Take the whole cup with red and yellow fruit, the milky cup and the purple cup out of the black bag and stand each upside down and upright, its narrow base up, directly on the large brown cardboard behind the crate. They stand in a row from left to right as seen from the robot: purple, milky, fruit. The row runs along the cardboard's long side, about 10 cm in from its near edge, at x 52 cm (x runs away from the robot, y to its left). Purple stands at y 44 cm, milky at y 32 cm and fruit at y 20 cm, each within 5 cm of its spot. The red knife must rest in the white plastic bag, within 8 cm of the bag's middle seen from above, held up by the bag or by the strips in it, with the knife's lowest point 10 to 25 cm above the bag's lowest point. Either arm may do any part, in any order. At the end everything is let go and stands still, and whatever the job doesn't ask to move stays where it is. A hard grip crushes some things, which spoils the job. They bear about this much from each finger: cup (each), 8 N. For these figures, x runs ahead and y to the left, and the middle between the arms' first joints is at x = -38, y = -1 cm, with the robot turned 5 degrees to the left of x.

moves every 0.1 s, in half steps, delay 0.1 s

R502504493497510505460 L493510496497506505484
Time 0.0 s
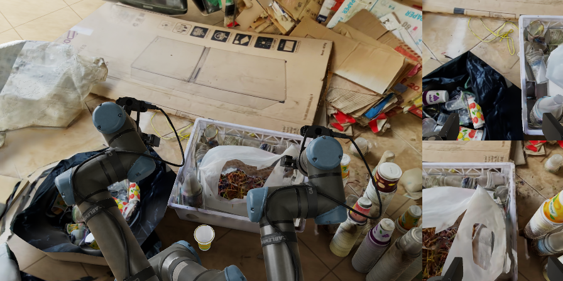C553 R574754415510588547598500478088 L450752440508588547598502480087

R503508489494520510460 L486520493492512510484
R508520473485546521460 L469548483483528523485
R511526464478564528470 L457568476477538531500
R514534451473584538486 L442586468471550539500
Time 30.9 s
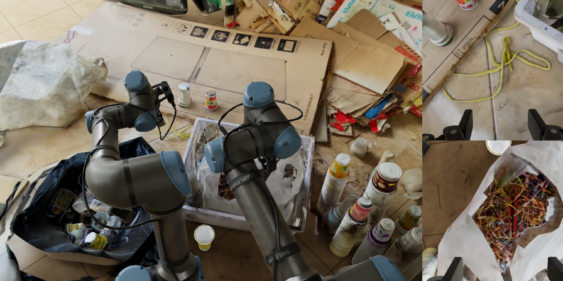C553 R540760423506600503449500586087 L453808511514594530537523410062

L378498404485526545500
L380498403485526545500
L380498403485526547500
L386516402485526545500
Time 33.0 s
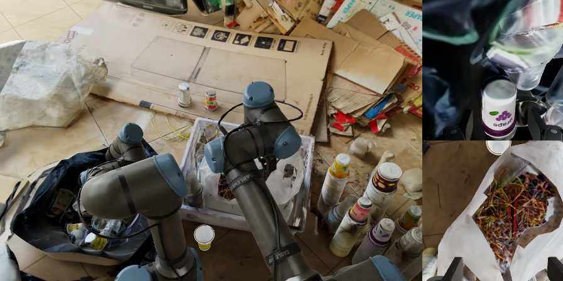C553 R540760423506600503449500586087 L403836467456589510486504401062

L480548503
L484540502
L490530501
L490526503
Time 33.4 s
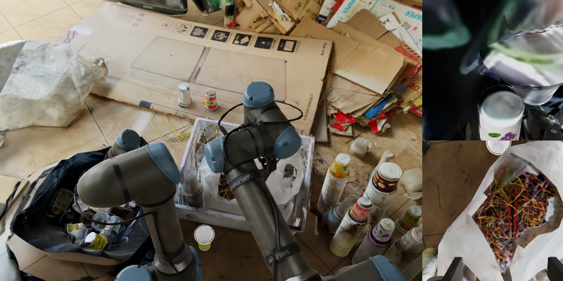C553 R540760423506600503449500586087 L400844468456589510486504401062

L494514502
L496506501
hold
hold
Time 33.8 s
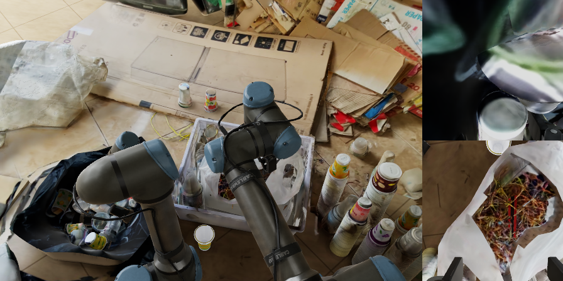C553 R540760423506600503449500586087 L399847468456589509486504401062

L499500498
hold
L499498498500500500488
L499498498500500500488
L499498498500500500489
hold
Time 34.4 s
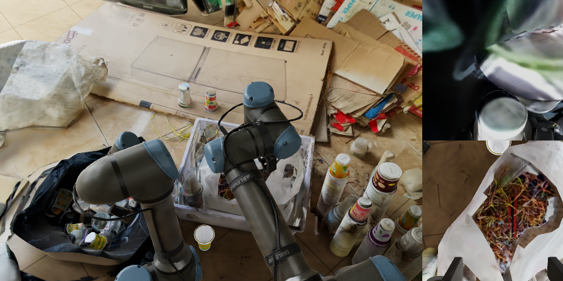C553 R540760423506600503449500586087 L398847468456589509486504401050

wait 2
L500486500
L500474500
L507450502
L512436505
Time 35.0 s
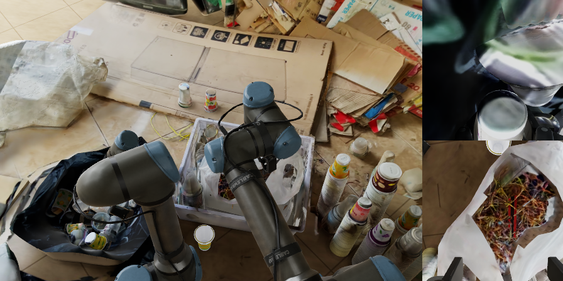C553 R540760423506600503449500586087 L399844468456590509486503401050

L521418509
L527414509
L529422509
L525436508
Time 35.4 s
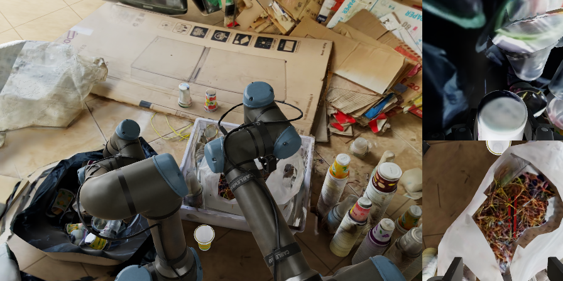C553 R540760423506600503449500586087 L402830469456590509486504401050

L516458506
L512468505
L505484505
L503492503
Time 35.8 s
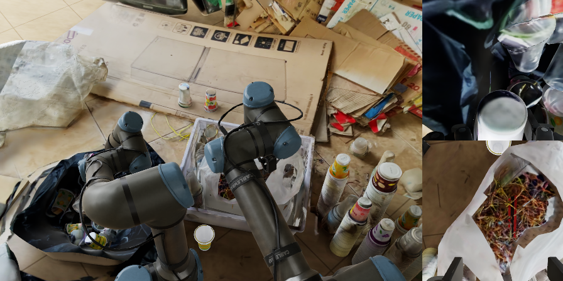C553 R540760423506600503449500586087 L405822470456590509486504401050

hold
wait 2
L505486511501500498500
L508472523503498495500
L515438550506496490500
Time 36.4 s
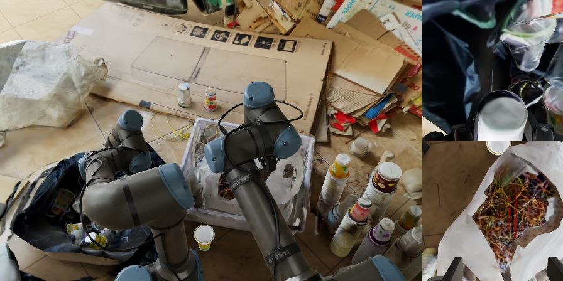C553 R540760423506600503449500586087 L406821471457590510487504401050

L521414567509494485500
L530396593513490478500
L536398606513488472500
L541418626515484463500
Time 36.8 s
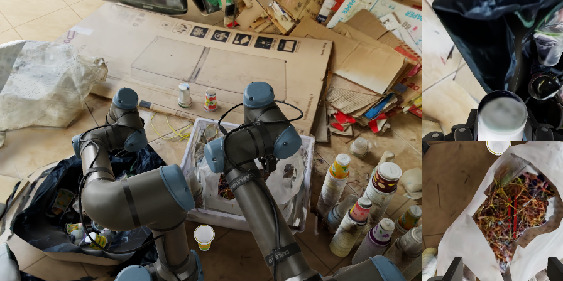C553 R540760423506600503449500586087 L410805484466593513492511401050

L545440633514482457500
L547472641514478449500
L547492643513476447500
L547508643513476445500
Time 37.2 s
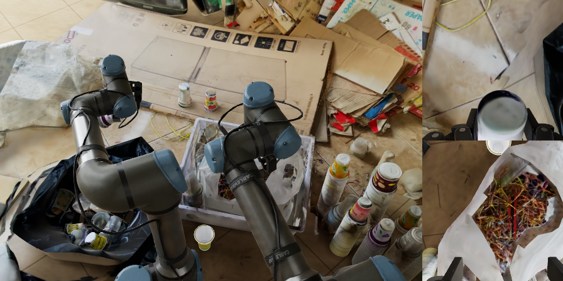C553 R540760423506600503449500586087 L418795509492598520509520403050

L549512642513476445500
L547512643512476443500
L547514643514476443500
L547512643513476445500
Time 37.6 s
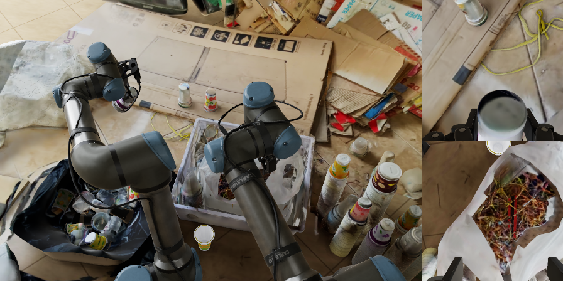C553 R540760423506600503449500586087 L428796536523593529531521408050

L548512645513476445500
L548514645513478445500
L547520643515478445500
L548552628510480450500
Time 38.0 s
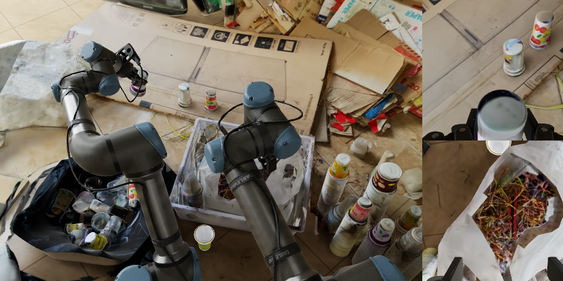C553 R540760423506600503449500586087 L437798562548577542551514415050

L551584615507484457500
L551610584502490468500
L546616565502494477500
L533608539500498485500
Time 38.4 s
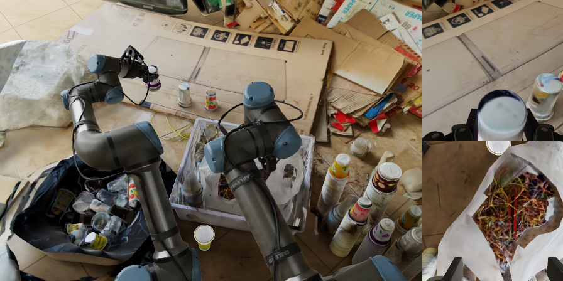C553 R540760423506600503449500586087 L446813582561561551562504421050

L524596527500498492500
L511572512
L505558505
L500542500
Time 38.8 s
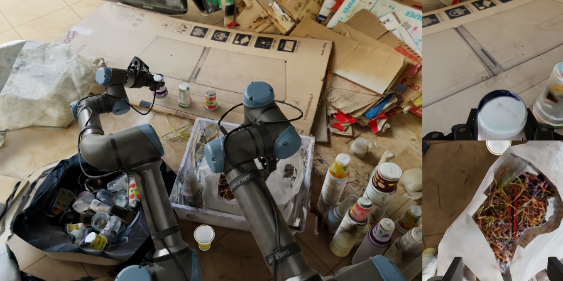C553 R540760423506600503449500586087 L450828586564557552563500422050

L500538500
L500522500
L500512500
hold
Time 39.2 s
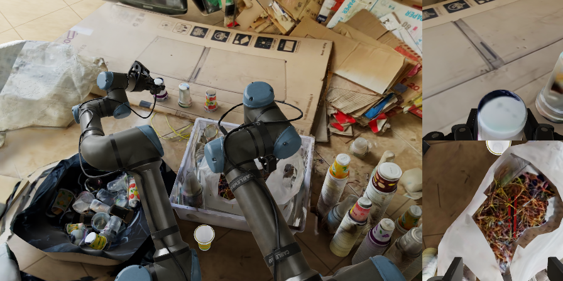C553 R540760423506600503449500586087 L450833586564557552563500422050

L500504500
hold
hold
hold
hold
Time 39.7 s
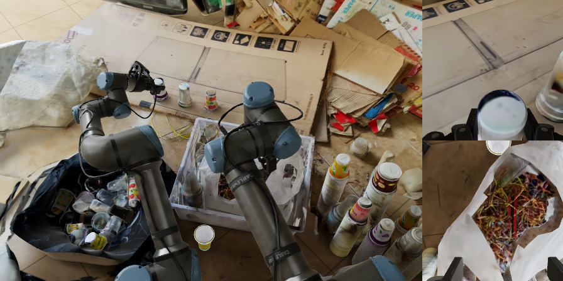C553 R540760423506600503449500586087 L450834586564558551563500422050

hold
L500500500500500500537
L500500500500500500537
L492488492500500500536
L481478484500500500523
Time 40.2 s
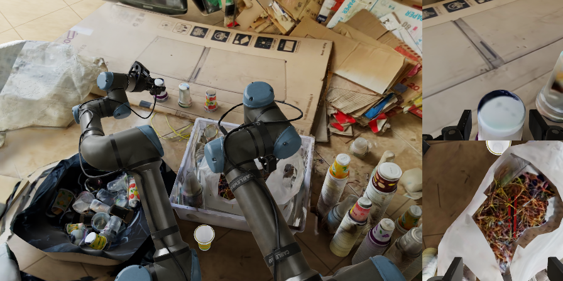C553 R540760423506600503449500586087 L449834586564558551563500422070

L460448465500500500510
L444424452
L441408441
L447406437
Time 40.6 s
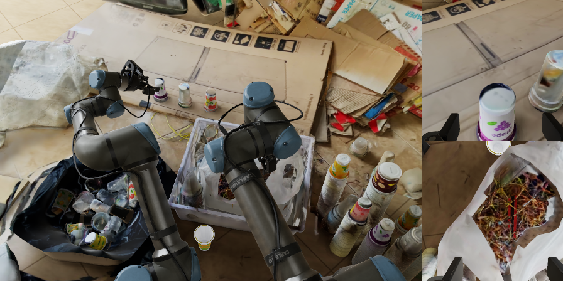C553 R540760423506600503449500586087 L442825580564558551563500422087

L459416445
L467428453
L479452468
L484464477
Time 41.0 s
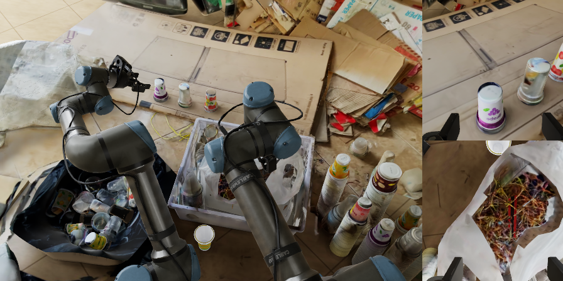C553 R540760423506600503449500586087 L435812570564558551563500422087

L493482489
L497488495
L499494498
L499494498
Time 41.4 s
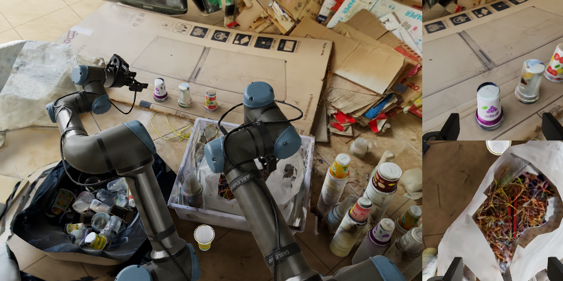C553 R540760423506600503449500586087 L434809568564558551563500422087

L499494498
L499494498
L498496499
hold
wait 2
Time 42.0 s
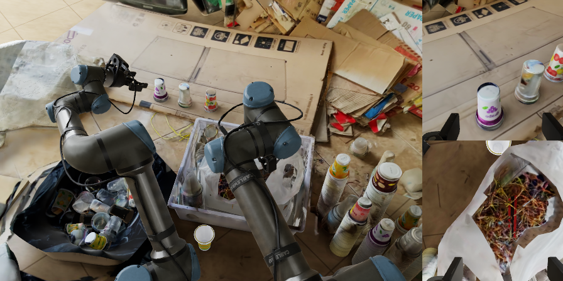C553 R540760423506600503449500586087 L434808568564558551563500422087

hold
hold
hold
hold
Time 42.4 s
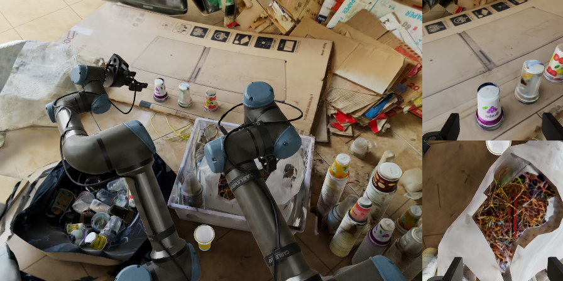C553 R540760423506600503449500586087 L434808568564558551563500422087

hold
hold
hold
hold
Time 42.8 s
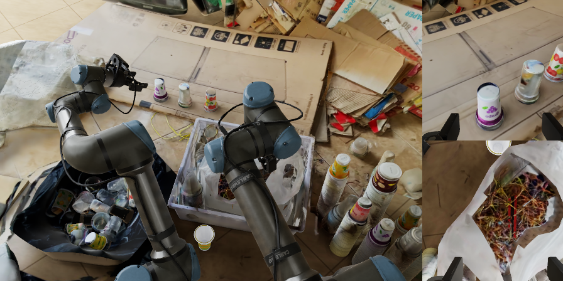C553 R540760423506600503449500586087 L434808568564558551563500422087

hold
hold
hold
hold
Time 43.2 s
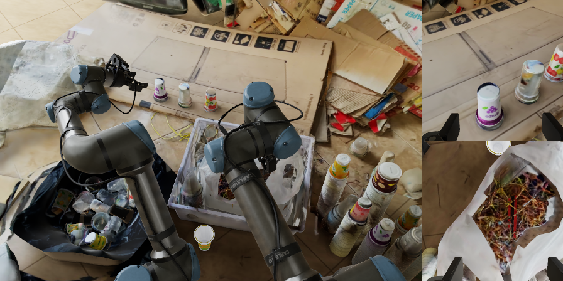C553 R540760423506600503449500586087 L434808568564558551563500422087

done
